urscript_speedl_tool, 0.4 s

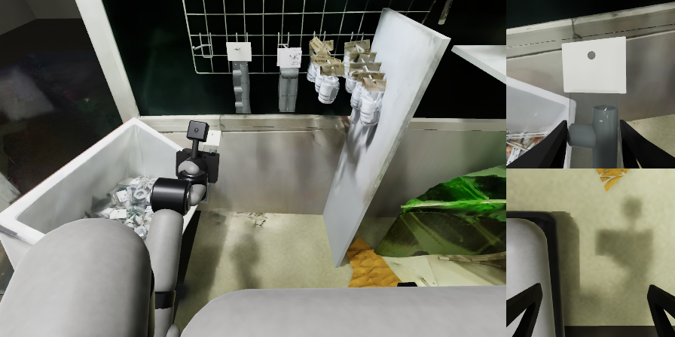R 364 732 128, 9 99 14, 100 -9 2, 89. L -131 459 494, 14 45 88, 98 6 -19, 44. Base. Camera 1012, -2 72 70, 100 2 0

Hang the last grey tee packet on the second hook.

speedl(in_tool([0.000, 0.000, 0.000, 0.00, 0.00, 0.00]), a=5) # right
rq_move(2) # right
speedl(in_tool([0.000, 0.000, 0.000, 0.00, 0.00, 0.00]), a=5) # left
rq_move(255) # left
set_base([-0.034, -0.035, 0.000])
